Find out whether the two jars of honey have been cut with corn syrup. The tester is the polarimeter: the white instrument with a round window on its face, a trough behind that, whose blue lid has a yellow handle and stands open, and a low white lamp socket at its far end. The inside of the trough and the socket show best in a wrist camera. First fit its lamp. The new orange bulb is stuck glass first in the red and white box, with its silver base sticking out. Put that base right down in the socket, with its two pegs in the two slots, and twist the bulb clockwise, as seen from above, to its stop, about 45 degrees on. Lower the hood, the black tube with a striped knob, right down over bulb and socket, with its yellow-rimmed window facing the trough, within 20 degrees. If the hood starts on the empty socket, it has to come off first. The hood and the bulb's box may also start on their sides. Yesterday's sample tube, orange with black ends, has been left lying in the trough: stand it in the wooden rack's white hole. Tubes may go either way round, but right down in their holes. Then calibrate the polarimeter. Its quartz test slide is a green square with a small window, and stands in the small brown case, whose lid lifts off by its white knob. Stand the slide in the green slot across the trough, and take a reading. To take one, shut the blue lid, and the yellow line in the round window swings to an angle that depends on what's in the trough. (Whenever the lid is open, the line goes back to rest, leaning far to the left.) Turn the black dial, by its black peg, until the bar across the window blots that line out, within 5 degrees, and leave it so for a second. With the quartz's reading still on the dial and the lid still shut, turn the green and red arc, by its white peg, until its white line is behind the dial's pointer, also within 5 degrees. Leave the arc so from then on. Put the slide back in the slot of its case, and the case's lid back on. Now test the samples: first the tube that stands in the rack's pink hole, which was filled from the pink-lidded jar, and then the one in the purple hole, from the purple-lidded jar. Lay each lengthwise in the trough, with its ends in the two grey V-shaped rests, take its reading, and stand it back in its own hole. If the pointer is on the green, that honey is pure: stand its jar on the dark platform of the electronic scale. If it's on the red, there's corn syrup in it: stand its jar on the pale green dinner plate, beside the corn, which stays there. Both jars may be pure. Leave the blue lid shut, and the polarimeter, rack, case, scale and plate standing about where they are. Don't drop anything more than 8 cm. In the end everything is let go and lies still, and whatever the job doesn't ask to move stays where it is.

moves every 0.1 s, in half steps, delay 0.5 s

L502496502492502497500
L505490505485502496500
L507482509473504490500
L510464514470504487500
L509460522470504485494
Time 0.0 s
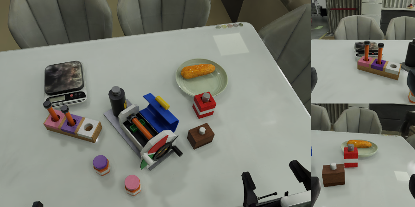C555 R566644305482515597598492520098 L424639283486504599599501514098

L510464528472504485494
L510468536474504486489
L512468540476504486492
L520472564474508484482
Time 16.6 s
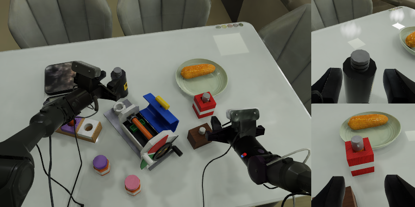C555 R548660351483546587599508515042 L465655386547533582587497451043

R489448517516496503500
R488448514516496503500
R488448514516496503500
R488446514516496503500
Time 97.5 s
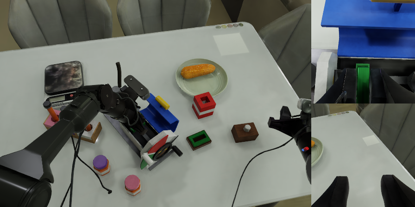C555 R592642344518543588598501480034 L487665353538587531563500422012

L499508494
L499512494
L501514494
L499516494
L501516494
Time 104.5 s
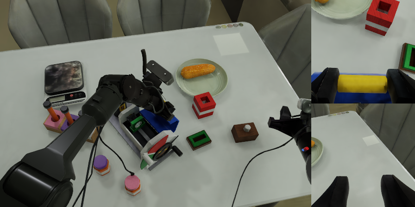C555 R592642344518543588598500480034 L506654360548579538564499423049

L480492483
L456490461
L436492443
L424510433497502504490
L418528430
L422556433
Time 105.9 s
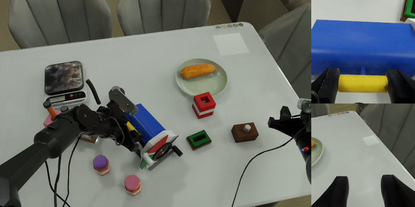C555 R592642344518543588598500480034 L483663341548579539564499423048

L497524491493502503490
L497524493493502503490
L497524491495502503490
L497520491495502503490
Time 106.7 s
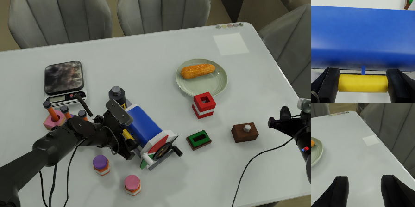C555 R592642344518543588598500480034 L481669340549578540564499423048

L501504496
L501504496
L501504496
L501504496
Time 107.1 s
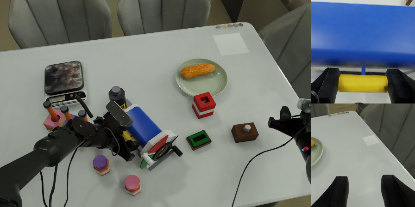C555 R592642344518543588598500480034 L481670339548578539564499423048

L501504496
L501504496
L500504498
L501504496
L501504496
L500504498
hold
R486506498500496500500
R474512496498492500500
R439530486496480499500
R410546478494468501500
R378558466493456503500
R358564461493448505500
R347566453491442507500
R346566447491442507500
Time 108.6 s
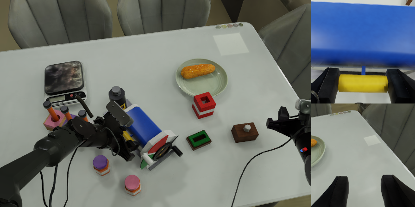C555 R590643344516544589598500482034 L481670339548579539564499423048

R347570441486440510500
R350570438484440510500
R354566440482444511500
R359562443482448511500
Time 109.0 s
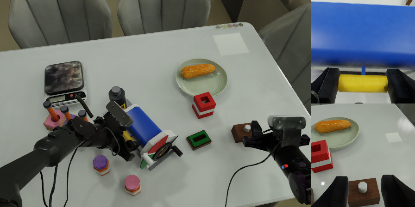C555 R570652339493546588600501507034 L481670339548579539564499423048

R385556461484460510500
R406548481487470508500
R435532500493484505500
R458520508497492504500
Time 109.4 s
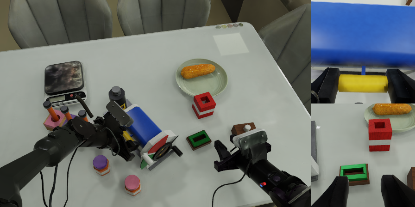C555 R544661331461550577591508541034 L481670339548579539564499423048

R481512507
R493506505
R498502502
hold
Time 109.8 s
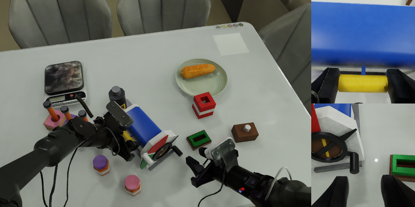C555 R526670325442553562579516559034 L481670339548579539564499423048

hold
R493508509
R483514516
R471522528500500500500
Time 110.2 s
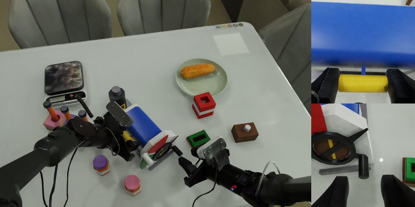C555 R522672326440553560577518561034 L481670339548579539564499423048

R462528536500498502500
R466524533
R474516524
R486506512
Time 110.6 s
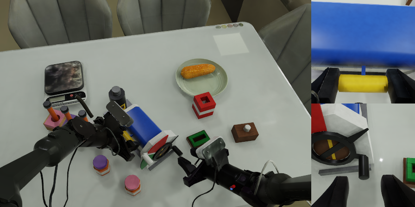C555 R521673326440553560577518561034 L481670339548579539564499423048

R493498505
R498496502
R498494502
R498494502
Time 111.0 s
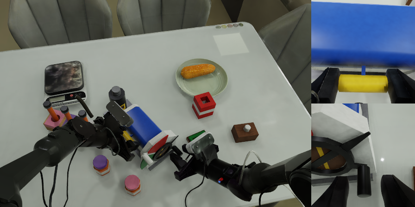C555 R516678331439554559577519562034 L481670339548579539564499423048

R498492502
R498494500
R500494500
R500494500
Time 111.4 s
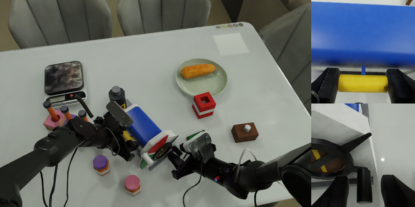C555 R515679332439554559576519562034 L481670339548579539564500423048

R500496500
R500496500
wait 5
R500500500500500500475
R500500500500500500475
R500500500498500500487
R500500500498500500494
R500500500500500500494
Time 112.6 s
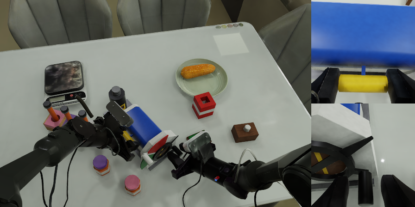C555 R515678333439553559576519562034 L481670339548579539564500423048

R500500500500502500494
R504488503
R505476505
R505458505
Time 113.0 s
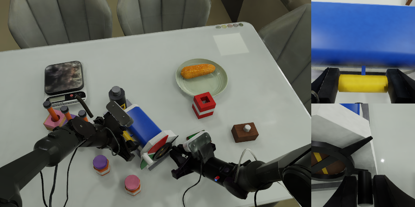C555 R515678333439553559576519562015 L481670339548579539564500423048

R504444503
R500450498
R498464498
R498488498
R498502500
R500506500
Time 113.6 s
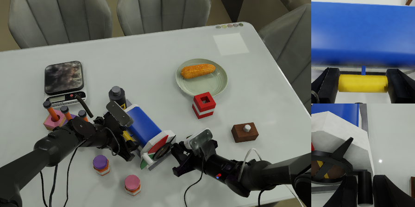C555 R516674333440553560577516562015 L481670339548579539564500423048

R500506500
R502506502
R502506502
R502506500
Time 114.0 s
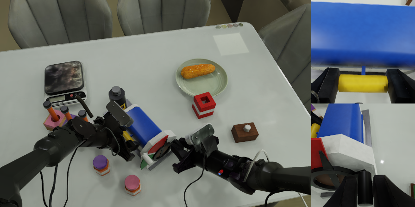C555 R515668333440553560577518562015 L481670339548579539564500423048

R500506500
R500506500
R502506500
R500504500
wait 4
R500500500498498500516
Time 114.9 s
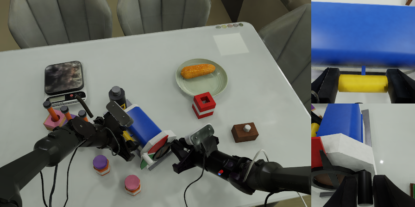C555 R515668333440553560577518562015 L481670339548579539564500423048

R500500500498498500516
R500500500498498500510
hold
hold
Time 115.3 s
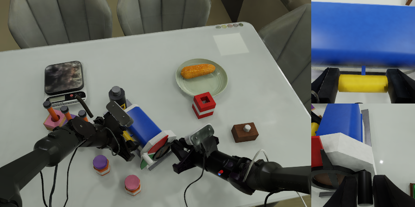C555 R515669333440553560577517562015 L481670339548579539564500423048

R501500504
R511494494
R523488483
R540474466
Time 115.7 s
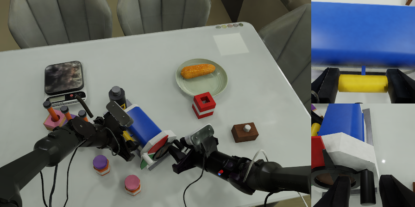C555 R515669332439553559576520561030 L481670339548579539564500423048

R553468450496502497500
R535460433487506516500
R513458419478510535500
R470460410464512563500
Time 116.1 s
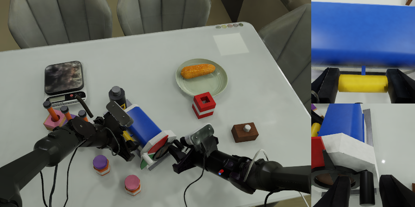C555 R515668333439553559576519562030 L481670339548579539564500423048

R434460406454512584500
R415464426455508582500
R417466450458506572500
R436486480473504544500
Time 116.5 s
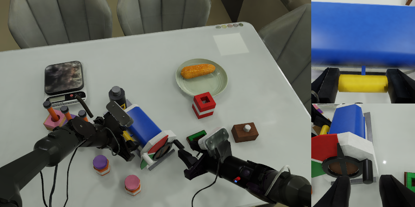C555 R521661325437551559576524560030 L481670339548579539564500423048

R454500497484502522500
R475500506494502509500
R485498504
R492498501
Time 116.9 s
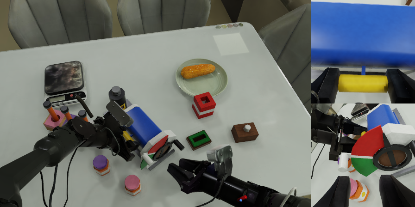C555 R510654311422534553560565547030 L481670339548579539564500423048

R494498499
R496496499
R494496499
R496498499
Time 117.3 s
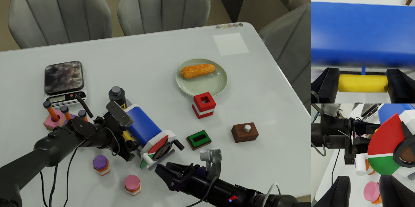C555 R504654310419529552552576539030 L481670339548579539564500423048

hold
hold
hold
hold
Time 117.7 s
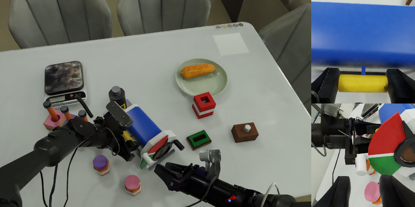C555 R503654310419528552551577538030 L481670339548579539564500423048

R489502506
R480504513502498500500
R462508522
R451510529
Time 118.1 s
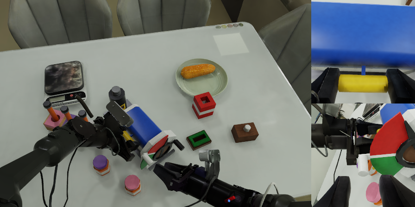C555 R503653310419527551551577539030 L481670339548579539564500423048

R457508526
R468504521
R484500510
R493496503
R498494500
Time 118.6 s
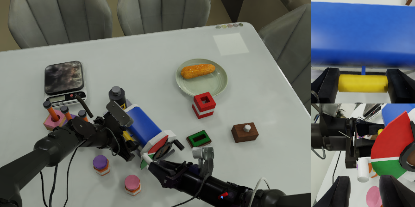C555 R499655313418528551550577539030 L481670339548579539564500423048

R500492500
R500492500
R500492500
R500492500
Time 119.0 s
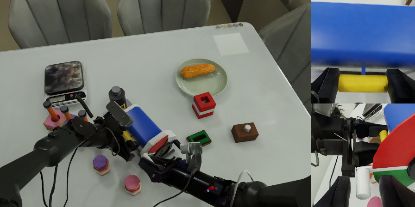C555 R494657316419528551551577539030 L481670339548579539564500423048

R500494500
R500494500
R500494500
R500496500
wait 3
R500500500500498500478
R500500500500498500478
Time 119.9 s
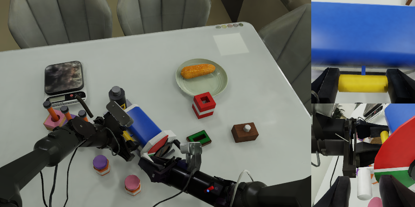C555 R494656316418527551550577539030 L481670339548579539564500423048

R500500500498500502490
R500500500498498502494
R500500500500498502494
R498500498500500500494
R507486505
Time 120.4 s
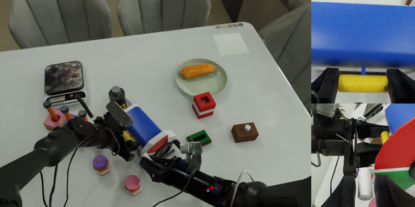C555 R493656316418527551550577539017 L481670339548579539564500423048

R518474513
R534464526
R545462536500502500490
R550466540502502502490
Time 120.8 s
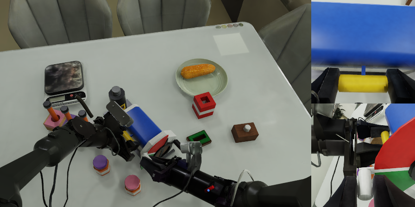C555 R494656316418527551550577539015 L481670339548579539563500423048

R552470541
R554486543
R554502545498502502490
R541506535
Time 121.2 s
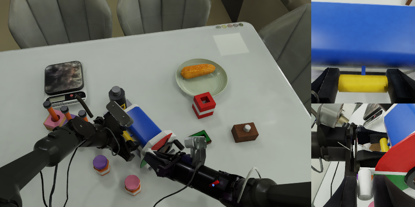C555 R497653319419528551551576540015 L481670339548579539563500423048

R530506525
R518504515
R511502510
R505502507
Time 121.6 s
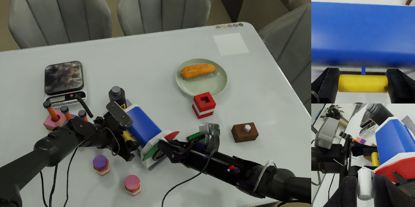C555 R505650325419528551551576541015 L481670339548579539563500423048

R503502505
R503500505
R503500505
R503500505
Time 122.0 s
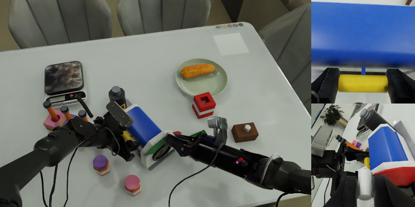C555 R510650329418528551551576541015 L481670339548579539563500423048

R503500505
R503500505
R503502505
R504500503
R504500503
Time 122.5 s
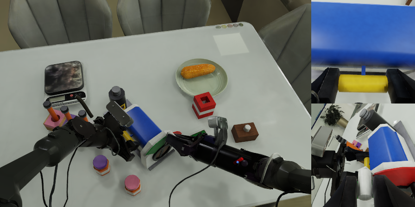C555 R510650329418528550551576540015 L481670339548579539563500423048

R502502502
hold
hold
hold
